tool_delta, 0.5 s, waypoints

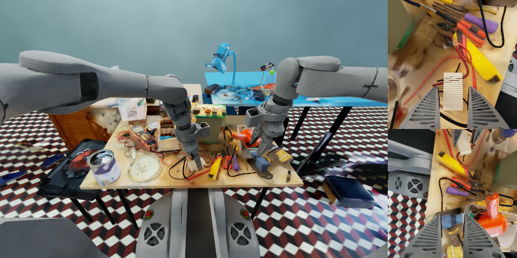R 267 448 491, -3 98 17, -16 -17 97, 52. L 16 570 514, 21 97 10, 42 0 -91, 66. Base. Camera 596, 0 58 81, 100 -1 0

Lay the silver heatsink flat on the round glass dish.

R499499500500500501501 L499500502500498500474 B500500500
